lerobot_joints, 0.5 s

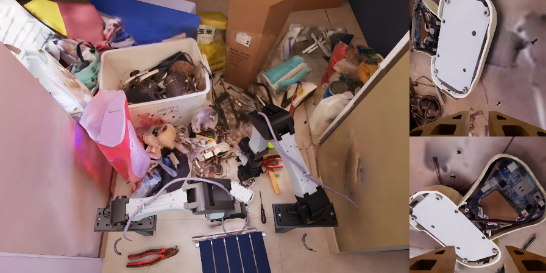R joints 26 156 59 1 -11 6, 220 -162 99, -19 13 -97, 31 -93 -19, 33. L joints -85 163 68 28 -25 26, 110 -77 101, 46 -31 -83, -83 19 -53, 12. Camera -145 20 1258, 46 1 -89, -2 -100 -2
{"right_j1.pos": 26.3, "right_j2.pos": 156.4, "right_j3.pos": 59.0, "right_j4.pos": 0.8, "right_j5.pos": -11.4, "right_j6.pos": 6.1, "right_grip.pos": 35, "left_j1.pos": -84.6, "left_j2.pos": 163.1, "left_j3.pos": 67.6, "left_j4.pos": 27.6, "left_j5.pos": -24.8, "left_j6.pos": 26.5, "left_grip.pos": 13}

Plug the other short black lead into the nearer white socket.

{"right_j1.pos": 26.6, "right_j2.pos": 150.1, "right_j3.pos": 53.5, "right_j4.pos": -0.2, "right_j5.pos": -11.5, "right_j6.pos": 5.9, "right_grip.pos": 53, "left_j1.pos": -84.6, "left_j2.pos": 163.1, "left_j3.pos": 67.6, "left_j4.pos": 27.6, "left_j5.pos": -24.8, "left_j6.pos": 26.5, "left_grip.pos": 13}
